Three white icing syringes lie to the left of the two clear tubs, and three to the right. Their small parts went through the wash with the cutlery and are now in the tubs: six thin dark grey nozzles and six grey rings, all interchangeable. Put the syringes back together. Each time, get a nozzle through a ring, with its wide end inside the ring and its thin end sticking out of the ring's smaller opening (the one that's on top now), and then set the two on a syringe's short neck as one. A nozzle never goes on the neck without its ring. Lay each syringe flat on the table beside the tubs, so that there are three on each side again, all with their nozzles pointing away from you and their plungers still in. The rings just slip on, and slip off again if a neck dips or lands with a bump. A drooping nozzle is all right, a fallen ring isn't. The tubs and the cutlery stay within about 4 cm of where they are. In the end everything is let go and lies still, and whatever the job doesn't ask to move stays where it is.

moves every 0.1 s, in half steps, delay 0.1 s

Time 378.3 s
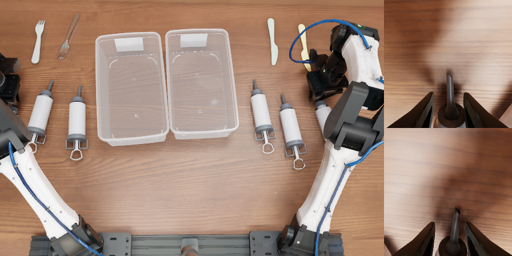C571 R605719345501598481598503518032 L382719339498599486600502500030

R505468487509504498490 L509478488505500497492
R506466483509504498495 L505472487507500498500
R510464484509504498500 L505472487506500499500
R511462482509504498500 L505474487506502499500
R512462484509502498500 L508476485507502498500
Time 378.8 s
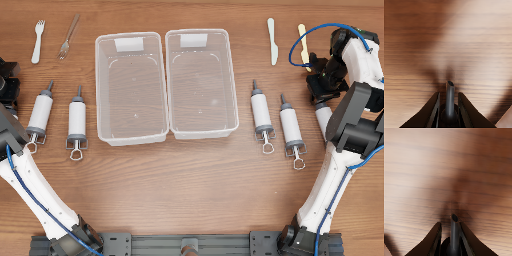C571 R604719343501598481598503518021 L382718336499599486600502502021

R510464484507502498500 L508478485505502497500
R510466484507502498500 L508478485505502497500
R509470488507502498500 L508480492507504498500
R508470492509502498500 L509482496507504498500
R509470496509502498500 L509482498505504497500
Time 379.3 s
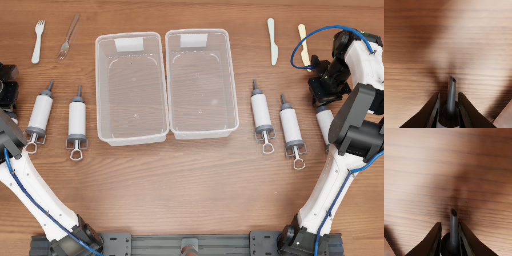C571 R605719340500598481598503518021 L382718334499599486600502503021

R507470496509502498500 L508482500505504497500
R509470496509502498500 L508484500505504497500
R507470496507502498500 L508484500505504497500
R506472499507502498500 L506484499
R502482500 L504490501
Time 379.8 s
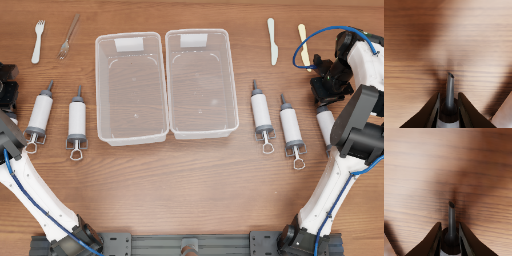C571 R606716340501599483599502517021 L383716334499599488600501501021

R500494498 L502496499
hold
hold
hold
hold
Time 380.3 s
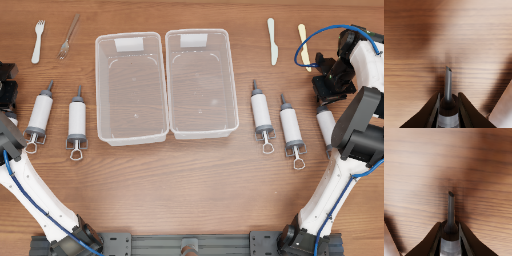C571 R606714340501599484599501517021 L383715334500599489600500501021

R498496508500500500512 L500494508500498502512
R498488516500500500512 L500488516501498502512
R497478520506500501512 L497478522506500501513
R498472524512500501507 L496468526512500503507
R496470516516500504511 L499464520516500502511
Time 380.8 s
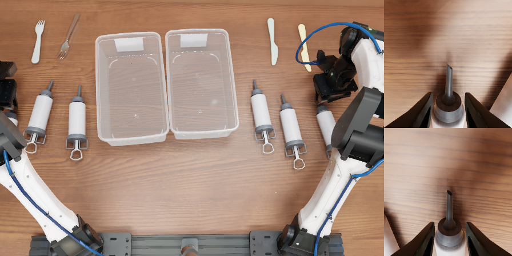C571 R606712341502599485599501517036 L383714334500599490600500501037

R497458512519500505508 L501456515518498502509
R497442503526500504515 L501440506524500502518
R499438498529500507512 L499438498527500500514
R481444483527502507508 L521446491525498500508
R465450475523504508500 L542454488523496499500
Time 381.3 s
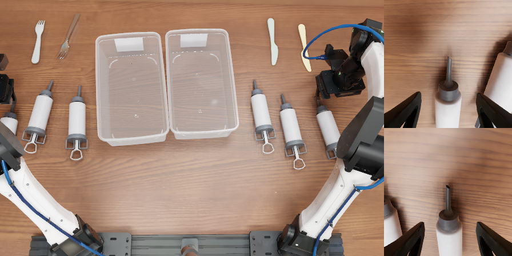C571 R606704341500600501599500516057 L383703335498600503600502502059

R450458467517506506500 L558464489519494496500
R449466473515508506500 L559470496517492496500
R454474478513510507500 L553478501515492497500
R454480485509508506500 L549486504511494497500
R465488493505506505500 L535494507507496498500
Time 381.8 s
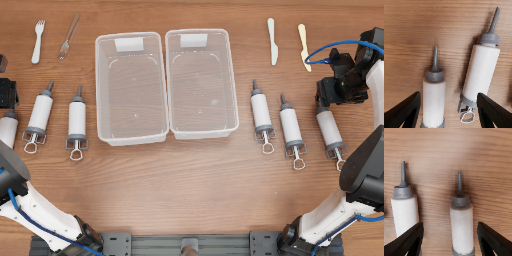C571 R601696334499599513599499512059 L391695331497599517600502505060

R470490495505506505500 L527496507505496497500
R472492495505506503500 L525498506505496497500
R472490495505506503500 L527496507507496498500
R472490497505504503500 L527492509506496499500
R474490498505504503500 L525492508506496499500
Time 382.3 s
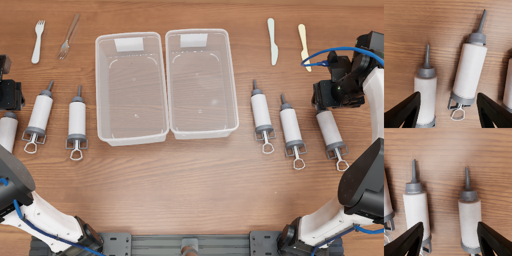C571 R597694332499599516600500509059 L394693330497598520600502508060

R474492496505504505500 L525494508504498499500
R476492498503504505500 L523498508504498499500
R479496501 L518502511
R483498504 L514504510
R483502504 L510504511
